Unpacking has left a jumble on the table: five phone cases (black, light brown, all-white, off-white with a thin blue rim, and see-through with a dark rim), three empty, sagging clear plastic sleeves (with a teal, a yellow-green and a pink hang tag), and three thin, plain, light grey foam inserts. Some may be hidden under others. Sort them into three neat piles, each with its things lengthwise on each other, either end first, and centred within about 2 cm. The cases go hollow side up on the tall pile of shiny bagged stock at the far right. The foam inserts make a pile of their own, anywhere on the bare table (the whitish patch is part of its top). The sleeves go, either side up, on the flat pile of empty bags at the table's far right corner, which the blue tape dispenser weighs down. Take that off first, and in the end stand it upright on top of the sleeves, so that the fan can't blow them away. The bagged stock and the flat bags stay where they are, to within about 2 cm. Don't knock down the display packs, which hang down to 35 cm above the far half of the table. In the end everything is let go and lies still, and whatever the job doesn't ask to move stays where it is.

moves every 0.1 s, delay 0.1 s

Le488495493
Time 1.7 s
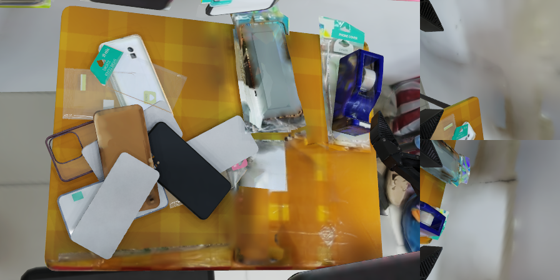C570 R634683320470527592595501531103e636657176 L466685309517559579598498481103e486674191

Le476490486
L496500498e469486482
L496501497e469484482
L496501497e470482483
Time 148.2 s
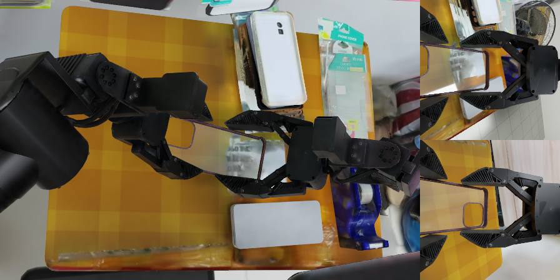C570 R562698295423562515519500598078e677637234 L557698295575564485481500402076e455661239

R500499501500501500492 L500499498500500500523
R500499501500500500492 L500499499500500500523
R501499501500500500491 L498491500500500500519
L495483501500500500508
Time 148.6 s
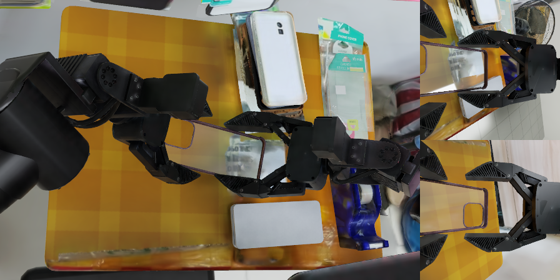C570 R562698295423562515520500598077e678637234 L558697294575564485480499402093e455660239

R510498499 L485476504501498500500
R519496496 L475475506501495500500
R524498496 L472478506501494501500
R529498500500504499490 L474489504501493501500
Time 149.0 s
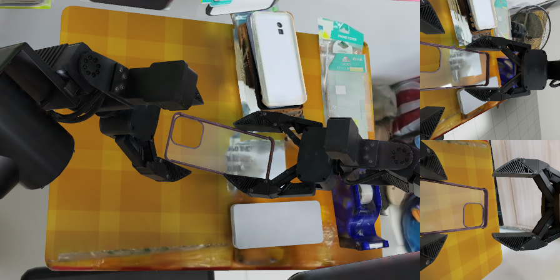C570 R566696295423561516520500598077e680631233 L552688296576564487484499401099e451658237

R535497504500508499490 L476498503501492500500
R530499502499506499490 L481503501500493500500
R519502509498510498490 L479504501500492500500
R511502520499517499490 L475503502500490500500
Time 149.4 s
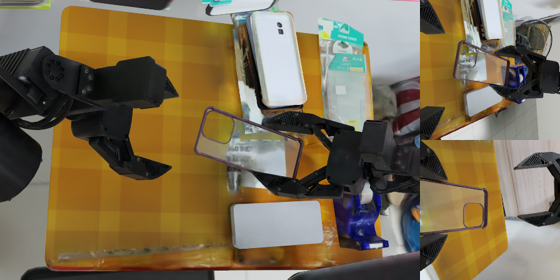C570 R577694297425561524530499595077e685615233 L544686297577563495494500400099e446655231

R508499523500519500490 L471504502500489501500
R507499522499518500490 L471504501500489501500
R507499523499518500490 L471505500499489500500
R505496525500519501490 L471505500499490500500
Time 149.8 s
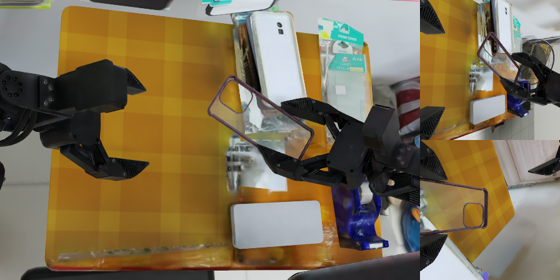C570 R582695307434562543555500584077e685614233 L533687298577563507508501400099e441652221

R505495525501519501490 L471505500500490500500
R505495525501519500490e493535489 L472504501500489500500
R505496525500519501490e489542489 L472505500499489500500
R504494526500519502490 L472505499499489500500
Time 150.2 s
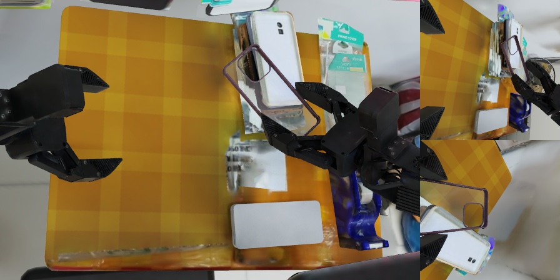C570 R586694317450562560576499565077e683625231 L523688299576562518523500403099e438649211

R505495526500519501490 L471505500500489501500
R504494528501519501490 L472504500500489500500
R504496527501519501490 L473504500500490500500
R504496526500519501490 L472504500500489500500
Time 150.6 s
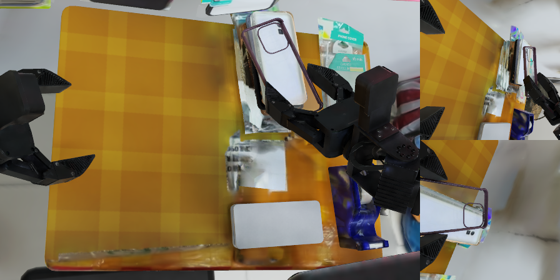C570 R590693328469562572591499541077e676640230 L512689300573562529537500407099e439647201

R502509521500514501490 L472504501500489500500
R499520515501509501490 L474503501500490500500
R500520506499506501490 L483502501500493500500
R498510500 L483502501500493500500
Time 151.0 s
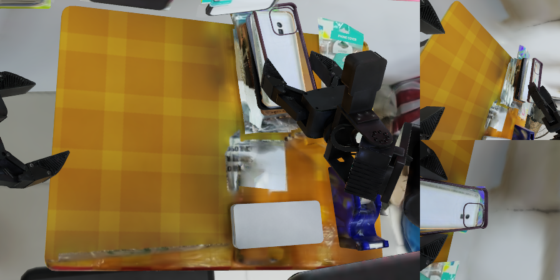C570 R592697336483561577597499523077e668652231 L502690301568562538549500413099e441647193

R499503501 L482502501500493500500
R499503500 L481502501500493500500
R498502499 L488502501500496500500
R498501499500499500523 L490501501500497500500
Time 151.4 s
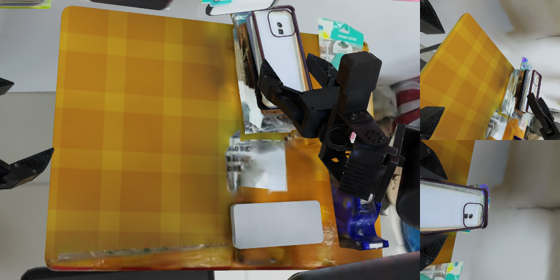C570 R592699336484562577598500521077e667653231 L496691301565562544556500417099e443648189

R499501499500499500523 L490500501500496500500
R499501499500499500518 L490501501500496500500
R499501499500500500507 L491501501500497501500
L492500501500497501500
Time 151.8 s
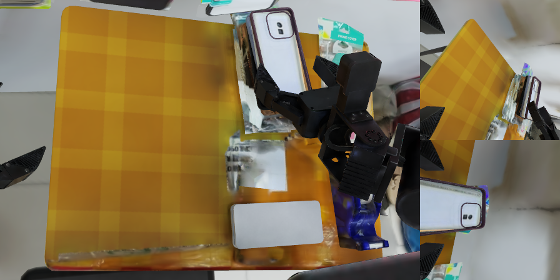C570 R591699336483561577598500522098e667653231 L493691302564562546559499419099e444648187

L492500501500497501500
L492501501500497500500
R500500500 L493500501
L495500501
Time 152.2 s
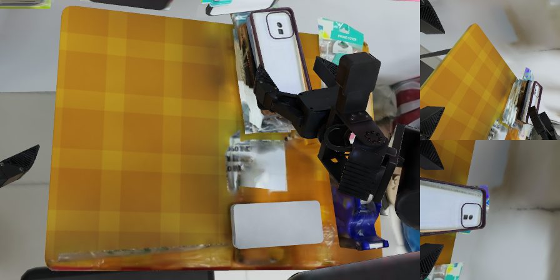C570 R591699336483561577598500522099e667653231 L491691302562562548562499421099e445648186

L498500501
hold
hold
R500489499
R500479498
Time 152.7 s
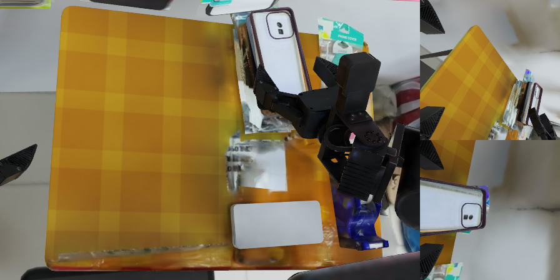C570 R591699335483562577598500522099e667652231 L490691302562562548562499422099e445648186

R509469486
R517467473
R521485466500501499500
R521502467e521471471
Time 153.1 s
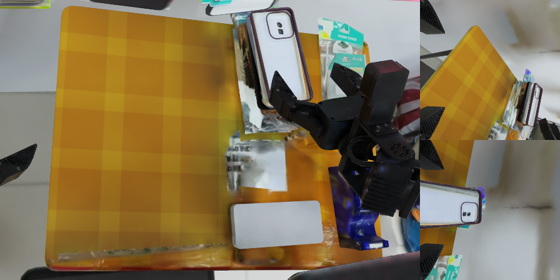C570 R595688328483561577598500521099e673645227 L490691302562562549562499422099e445648186

R522510466498501499500
R515508476
R514509476498501499500
R518506473
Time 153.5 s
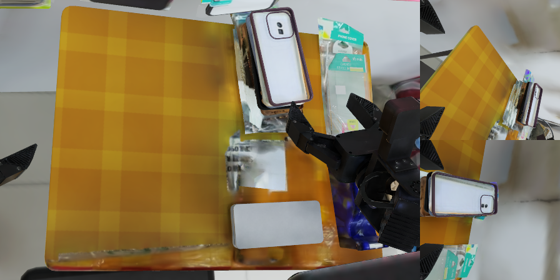C570 R602690318485562577598500519099e680634217 L490691302562562549562499422099e445648186

R520510465498501499500
R514510474497501499500
R514510475497501500494
R518506474500501500494
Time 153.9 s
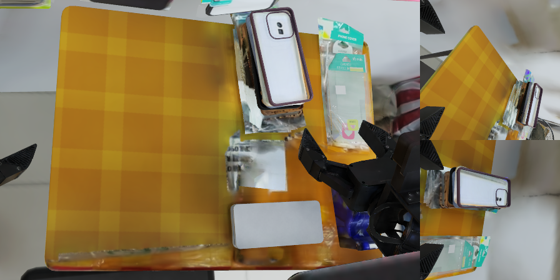C570 R607692308486562577598500518098e682625208 L490691302562562549562500422099e445648186

R523510466498502500495
R516508475497502500500
R516507477
R517505474500501499500
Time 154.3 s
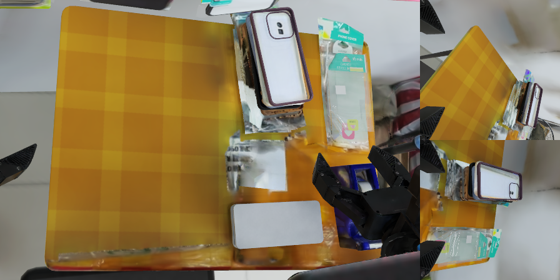C570 R614694298487563577599500517093e679618193 L490691302562562549562500422099e445648186

R523509466498503499500
R515507476498502500500
R516507477499502500500
R519506474e490475481
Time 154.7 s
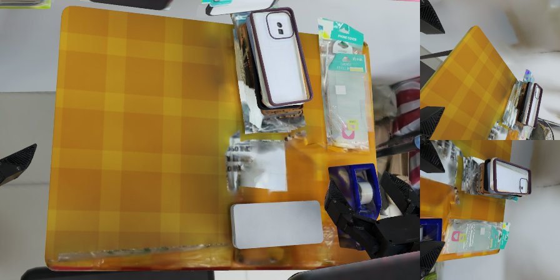C570 R620696288488563577599500515093e674610181 L490691302562562549562500422099e445648186

R522510468498503499500e489472481
R516509476497502499500
R513507481498501500495
R512505483499501500495
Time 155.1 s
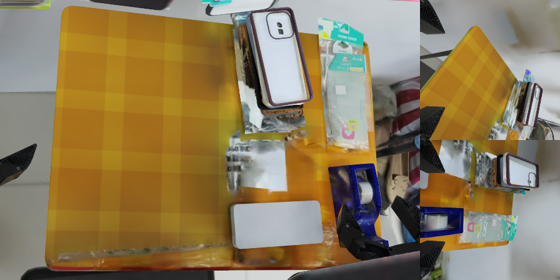C570 R626698279489564577599500513093e670602175 L490691302562562549562500422099e445648186

R513505483
R509504486
R508504489
R506503491
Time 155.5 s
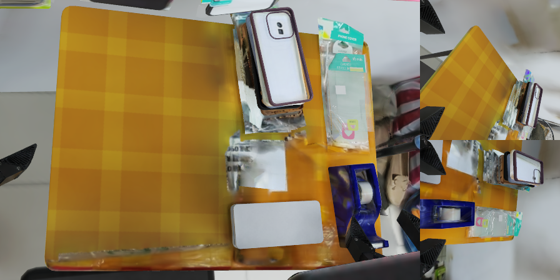C570 R629699273490564576599500513088e667597172 L490691302562562549562500422099e445648186

R505503492
R505503493
R505503493
R505502493500501499500
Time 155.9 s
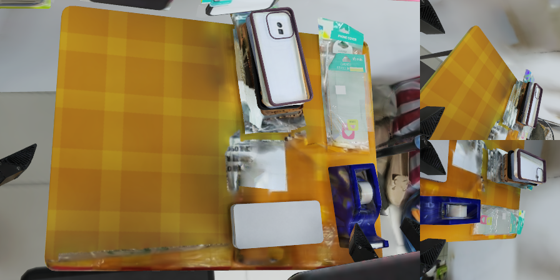C570 R631700271490564576599500512088e666596171 L490691302562562549562500422099e445648186

R503502495
R502501498
hold
hold
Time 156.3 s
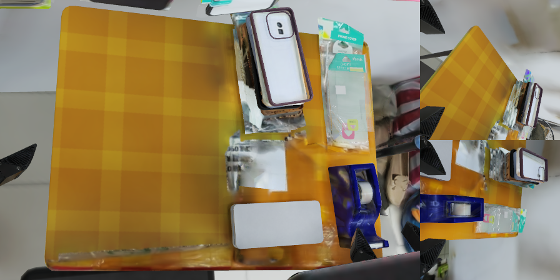C570 R632700269491564576599500512088e666596170 L490691302562562549562500422099e445648186

hold
R500507507
R500514515
R497520524500500501495
R496523528500500501495
R496515521
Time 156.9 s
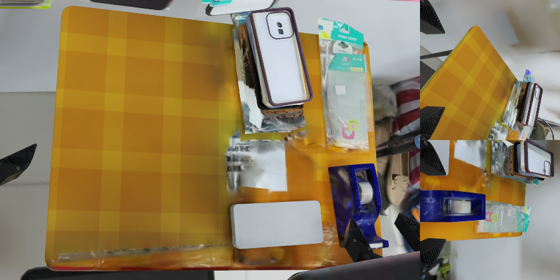C570 R632707274492565575599500511086e669603173 L490691302562562549562500422099e445648186

R497515513501499500485
R499522507500500500486
R499518505500500500475
R498508504501500500482
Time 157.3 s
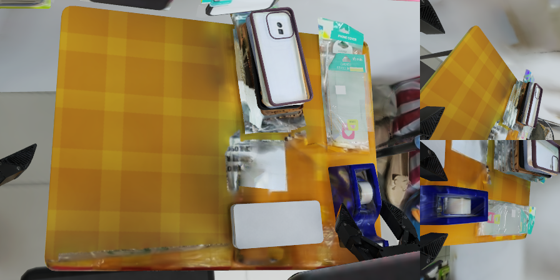C570 R632714279492565575599500511071e671613177 L490691302562562549562500422098e445648186

R499502502501500500468
R500500501500500500476
R500499501500500500483
R500500501500500499487
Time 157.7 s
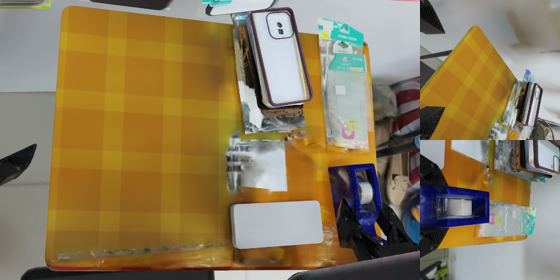C570 R631715279491565576599500511050e671615177 L490691302562562549562500422098e445648186

R500498501500500499487
R500496501500500500487
R500489502
R499482503
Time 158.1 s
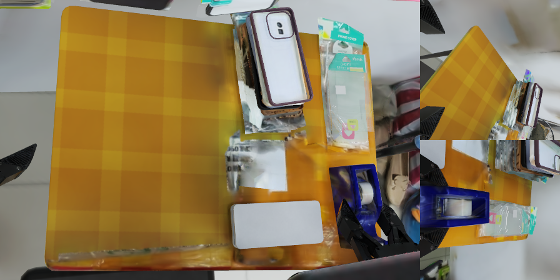C570 R632715279492565575599500510050e671614177 L490691302562562549562500422098e445648186

R498472504
R499467503
R499477502e495484491
R498490502e496495494
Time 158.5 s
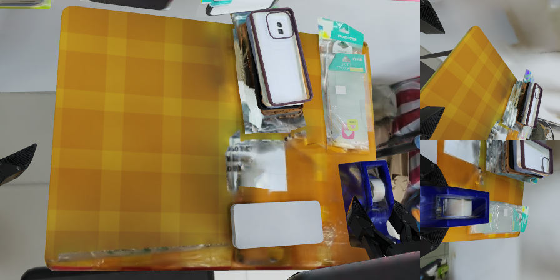C570 R632706279492565575599500511050e671607176 L490691302562562549562500422098e445648186

R499496502
R498495504
R498495504
R498496503
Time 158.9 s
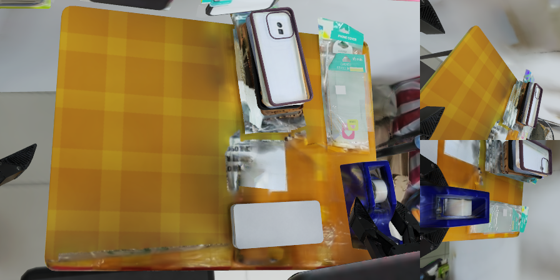C570 R632706279492566575599500511050e670606175 L490691302562562549562500422098e445648186

R498497502
R499498502
R499499501
hold
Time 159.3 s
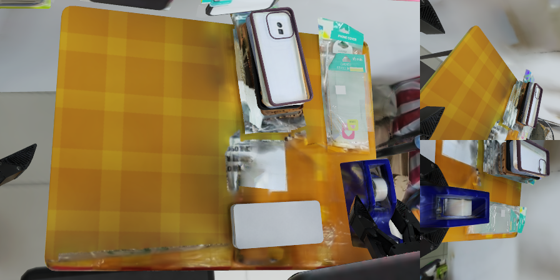C570 R632705280492565576599500511050e670607175 L490691302562562549562500422098e445648186

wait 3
R500500513
R500500526
R500497537501501499490
R501497540
R500497539502501500490
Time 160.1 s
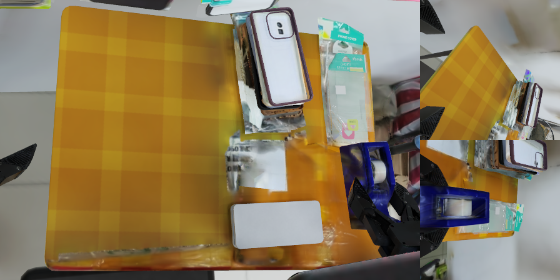C570 R632706289493566575600501509050e674612181 L490691302562562549562500422098e445648186

R502497540
R501498539501501499490
R501498539501501499490
R500498539501501499490e506521530
